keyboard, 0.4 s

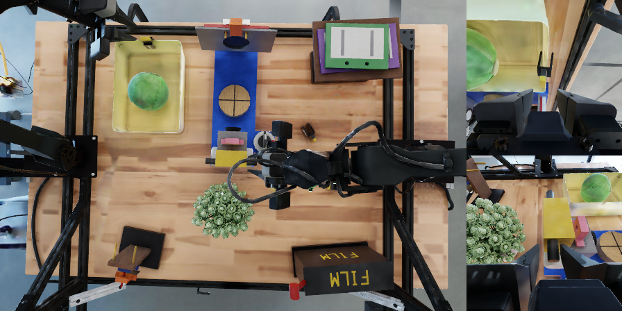R 36 574 0, -77 64 3, 4 -1 100, 24. L -265 617 329, 62 78 -1, 0 1 100, 27. Camera 737, -2 100 3, 100 2 0

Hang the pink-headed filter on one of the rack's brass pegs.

R> d17 r15 k1 q1 L> d13 r7 s14 e1 j2
